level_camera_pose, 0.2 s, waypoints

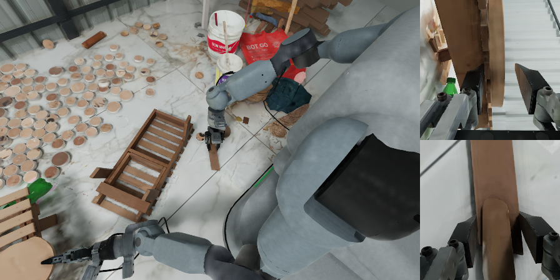R 133 921 426, 5 91 -40, -99 0 -13, 41. L -390 749 -50, -98 0 -20, 0 -100 1, 32. Camera 933, 11 88 46, 99 -13 0
R533730356505591460401500487041 L403687238402500480500400501032

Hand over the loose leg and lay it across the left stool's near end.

R533730357505591460401500487027 L403687238402500480500400500038
